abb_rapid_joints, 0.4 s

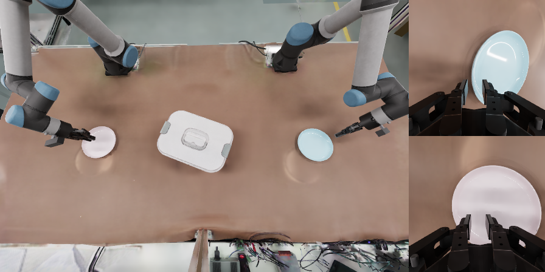R joints -209 -73 115 -120 -69 -33, 519 -574 94, 2 40 -92, 4 -92 -40, 23. L joints -162 -65 112 -138 -121 -2, 520 720 73, 17 -48 -86, 29 -81 51, 23. Camera 822 27 940, -34 -1 -94, 2 100 -2
T_ROB_R: MoveAbsJ [-208.9,-73.1,114.6,-120.4,-69.2,-33.0], vmax, fine, tool0;
T_ROB_R: g_MoveTo 22.7;
T_ROB_L: MoveAbsJ [-161.9,-64.7,112.0,-137.9,-120.7,-1.5], vmax, fine, tool0;
T_ROB_L: g_MoveTo 23.1;

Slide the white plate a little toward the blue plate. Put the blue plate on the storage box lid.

T_ROB_R: MoveAbsJ [-226.0,-73.3,121.2,-123.4,-62.4,-29.1], vmax, fine, tool0;
T_ROB_R: g_MoveTo 23.1;
